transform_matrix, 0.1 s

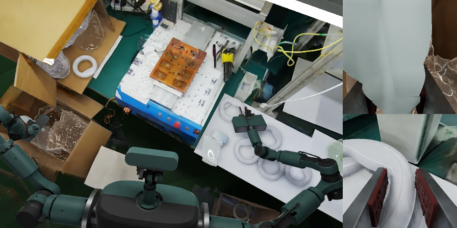R 567 -400 33, 85 17 -49, 20 -98 1, 24. L 350 721 -65, 23 42 -88, 88 -47 1, 20. Camera 132 -67 1275, 28 4 -96, 13 -99 0
right matrix: 0.479 0.205 0.854 0.567 0.109 -0.979 0.174 -0.400 0.871 0.010 -0.491 0.033; gripper: 0.024
left matrix: 0.406 0.884 0.234 0.350 0.777 -0.468 0.421 0.721 0.481 0.010 -0.876 -0.065; gripper: 0.020

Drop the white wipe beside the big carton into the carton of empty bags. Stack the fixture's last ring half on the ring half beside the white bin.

right matrix: 0.479 0.205 0.853 0.567 0.109 -0.979 0.174 -0.400 0.871 0.010 -0.491 0.033; gripper: 0.008
left matrix: 0.412 0.882 0.229 0.348 0.776 -0.471 0.419 0.719 0.478 0.004 -0.879 -0.066; gripper: 0.000
